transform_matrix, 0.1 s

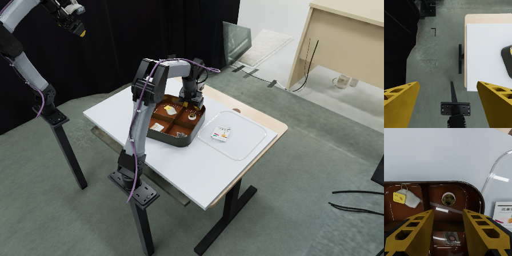R 444 -211 78, 21 8 -98, 32 -95 -1, 46. L 268 359 327, 48 2 -88, 2 -100 -1, 93. Camera -313 -887 903, 54 48 -69, 67 -74 0
right matrix: 0.923 0.325 0.206 0.444 0.315 -0.946 0.080 -0.211 0.221 -0.009 -0.975 0.078; gripper: 0.046
left matrix: 0.879 0.020 0.477 0.268 0.013 -1.000 0.017 0.359 0.478 -0.009 -0.879 0.327; gripper: 0.093

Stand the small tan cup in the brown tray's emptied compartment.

right matrix: 0.921 0.325 0.213 0.434 0.315 -0.946 0.079 -0.211 0.228 -0.006 -0.974 0.131
left matrix: 0.878 0.020 0.478 0.268 0.013 -1.000 0.017 0.359 0.478 -0.008 -0.878 0.327
